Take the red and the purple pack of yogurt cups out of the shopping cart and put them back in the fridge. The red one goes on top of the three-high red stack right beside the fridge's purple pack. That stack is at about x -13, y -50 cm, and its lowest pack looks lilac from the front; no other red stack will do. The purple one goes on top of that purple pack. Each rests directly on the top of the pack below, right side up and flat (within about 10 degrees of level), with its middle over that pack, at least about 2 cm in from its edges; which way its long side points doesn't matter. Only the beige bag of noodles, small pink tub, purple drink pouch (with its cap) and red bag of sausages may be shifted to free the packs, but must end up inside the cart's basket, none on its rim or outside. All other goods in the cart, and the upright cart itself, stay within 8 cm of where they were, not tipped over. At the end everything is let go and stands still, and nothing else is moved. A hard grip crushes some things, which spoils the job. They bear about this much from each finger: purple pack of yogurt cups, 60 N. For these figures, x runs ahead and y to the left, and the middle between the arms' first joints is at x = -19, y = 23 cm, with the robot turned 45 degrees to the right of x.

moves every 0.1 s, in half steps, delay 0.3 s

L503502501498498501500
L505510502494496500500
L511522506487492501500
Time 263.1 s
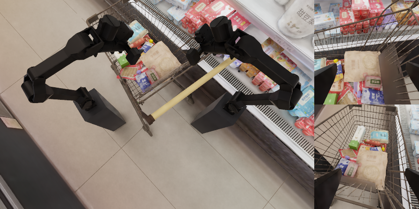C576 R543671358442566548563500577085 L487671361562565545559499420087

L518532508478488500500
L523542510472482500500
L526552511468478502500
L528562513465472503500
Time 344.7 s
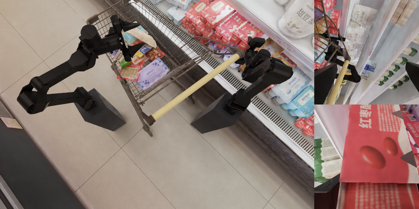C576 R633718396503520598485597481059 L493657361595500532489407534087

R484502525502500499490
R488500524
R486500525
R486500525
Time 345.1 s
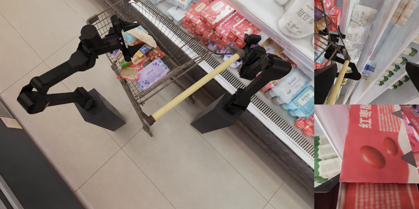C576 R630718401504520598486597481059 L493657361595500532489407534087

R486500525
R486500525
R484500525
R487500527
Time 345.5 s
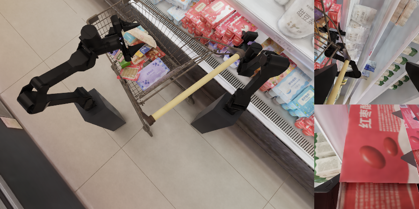C576 R627719406503519598486597481059 L493657361595500532489407534087

R486500525
R488502524
R486500525
R487498527503500501490
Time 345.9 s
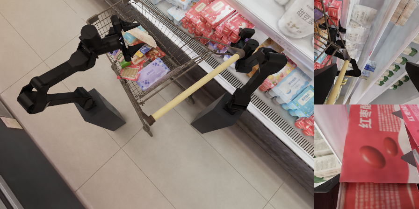C576 R624719411503520598487597481059 L493657361595500532489407534087

R484500525
R487498527
R487498527
R488498524
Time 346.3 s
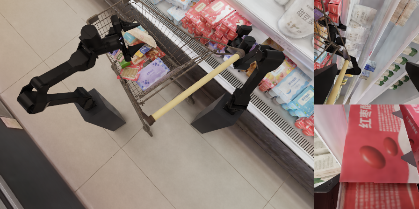C576 R621720416503519598487597481059 L493657361595500532489407534087

R495506515499500503490
R501512508497500503490
R505508502497502503528
R502502499498502501528
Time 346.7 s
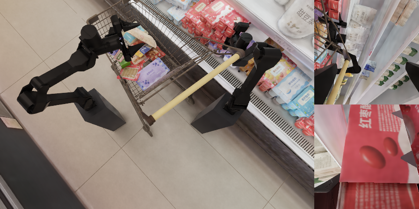C576 R618721421503519598487597481059 L493657361595500532489407534087

R499504498498500501518
R501506497
R501504497
R499506498
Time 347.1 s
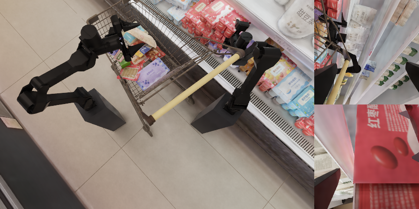C576 R619720421503519598486597482088 L493657361595500532489407534087

R500504500
hold
R504502505488500513500
R508498510477498524500
R507498512473498530500
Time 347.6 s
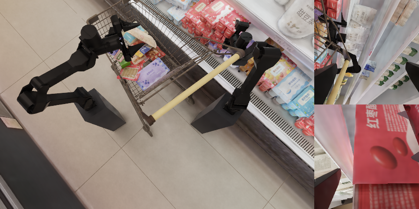C576 R619721421503520598486597481087 L493657361595500532489407534087

R507504508471498531500
R497506497482500520500
R483508485491500510500
R477508479
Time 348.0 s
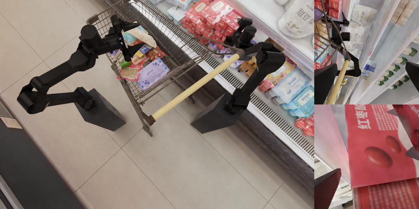C576 R620720423499533594471590468087 L493657361595500532489407534087

R477506479495500504500
R486506486
R487510490
R486516486
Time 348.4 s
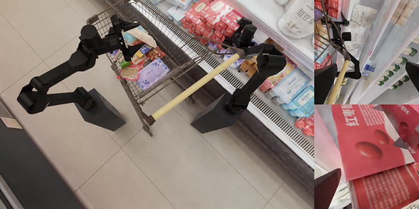C576 R618721420497539592465586462087 L493657361595500532489407534087

R483520483
R481520484
R481516484494500507500
R479514480490500513500
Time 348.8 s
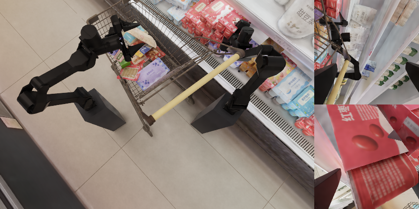C576 R615723418497540591464585461087 L493657361595500532489407534087

R479512480486500514500
R486510486491500510500
R501506487495500504500
R511504483496500501500
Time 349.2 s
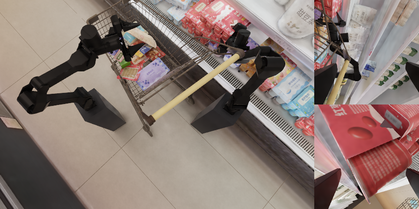C576 R611726414495543590459581458087 L493657361595500532489407534087

R515502483494500502500
R512504482
R513504484
R509506486496498501500
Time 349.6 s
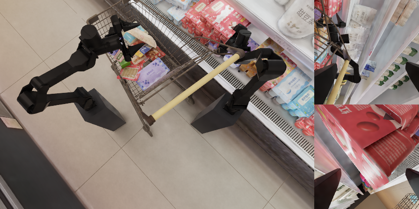C576 R611725412493545589456579456087 L493657361595500532489407534087

R508504488
R508502488496500501500
R508504488
R506504489
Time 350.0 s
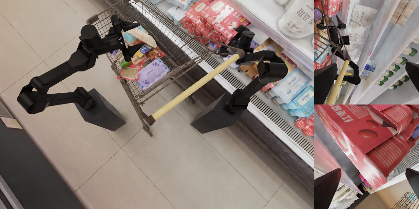C576 R613725409492546588456578455087 L493657361595500532489407534087

R506506489496500501500
R505504492
R505504492
R505506492496500501500
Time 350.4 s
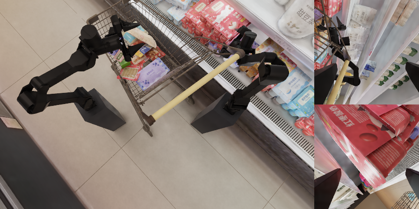C576 R615724408492547588455577455087 L493657361595500532489407534087

R507506491
R506506489
R505504490
R505504492496500501500
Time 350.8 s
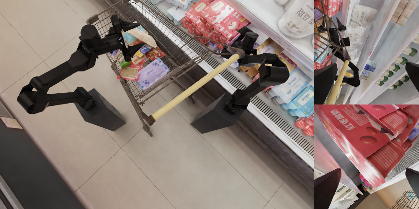C576 R616724406491548587454576454087 L493657361595500532489407534087

R505504492
R503504492
R502506495
R501506497
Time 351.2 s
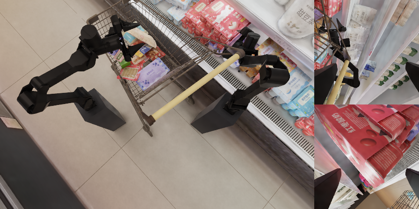C576 R617724405491548587454575454087 L493657361595500532489407534087

R499506498
R499506498
R499506496
R501504497
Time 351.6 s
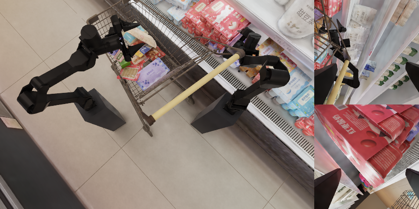C576 R618723404491549587453575453087 L493657361595500532489407534087

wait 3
R495494504500498504500
R490470513502500512500
R480436525507502523500
R469402531509502533500
